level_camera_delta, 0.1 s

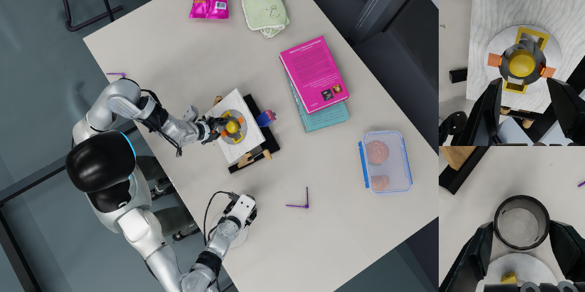R 84 1176 97, 41 72 56, 82 -2 -58, 54. L 10 1054 310, 62 73 30, 51 -66 55, 46. Camera 1229, 0 97 24, 100 0 0

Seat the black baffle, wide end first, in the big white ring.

R477473470502481501488 L500500500500500500499
